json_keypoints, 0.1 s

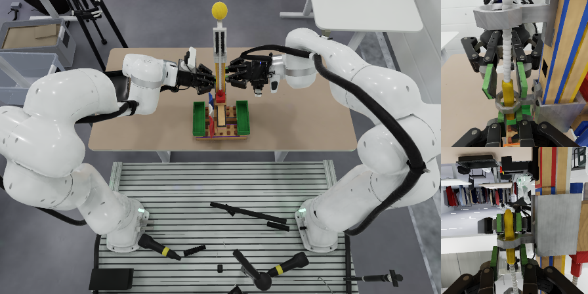R 445 -1 278, -2 98 -17, -100 -1 1, 26. L 443 9 234, 2 -94 -33, -100 -2 1, 12. Camera -192 -1 1043, 41 1 -91, 0 -100 -1
{"right": {"points": [446.4, -118.9, 299.0, 467.7, -0.3, 278.3, 421.4, -1.0, 278.5]}, "left": {"points": [440.5, 122.6, 273.9, 426.6, 9.0, 234.6, 458.9, 9.7, 234.3]}}

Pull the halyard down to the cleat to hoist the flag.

{"right": {"points": [446.6, -157.9, 304.3, 467.5, -39.2, 283.8, 421.5, -40.0, 284.0]}, "left": {"points": [440.7, 122.6, 273.7, 432.6, 9.1, 234.1, 453.0, 9.6, 234.0]}}
